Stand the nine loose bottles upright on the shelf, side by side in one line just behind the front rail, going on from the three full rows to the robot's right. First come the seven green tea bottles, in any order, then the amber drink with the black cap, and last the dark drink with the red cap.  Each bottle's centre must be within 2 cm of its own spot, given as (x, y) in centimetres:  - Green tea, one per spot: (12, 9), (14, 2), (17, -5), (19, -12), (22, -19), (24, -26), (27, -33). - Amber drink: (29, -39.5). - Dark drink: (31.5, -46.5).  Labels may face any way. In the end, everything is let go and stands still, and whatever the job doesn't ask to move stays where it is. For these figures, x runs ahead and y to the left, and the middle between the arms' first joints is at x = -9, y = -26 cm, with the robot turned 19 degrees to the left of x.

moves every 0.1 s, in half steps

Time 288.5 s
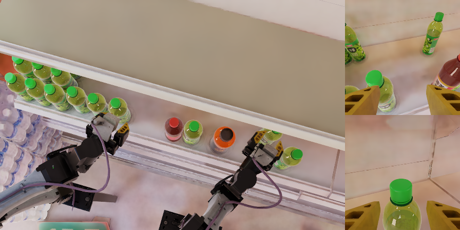C577 R572824305560502580580500440050 L452807317546545576586497449050

L378556512484476521500
L404552506484480519500
L426550503486484516500
L460548497486494516500
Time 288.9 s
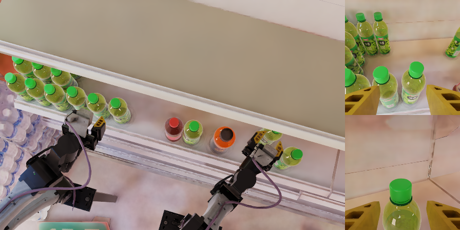C577 R572824305560502580580500440050 L435806320533545583593496465050

L484548492486500516500
L501550489486506516500
L502546490487506514500
L504544491488506512500
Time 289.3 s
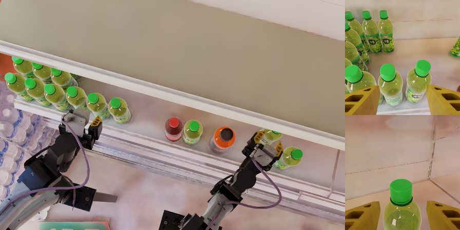C577 R572824305560501580580500440050 L434807320531546583594497466050

L504544491488506512500
L504538491489506510500
L504524495492504507500
L503512497496504505500
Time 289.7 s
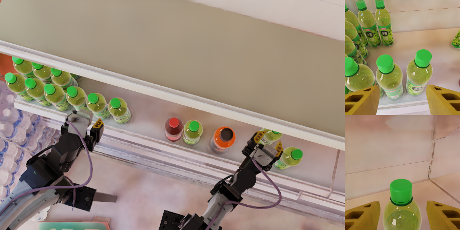C577 R572824305560502580580500440050 L434812319531551580593500464050

L503504499
hold
hold
hold
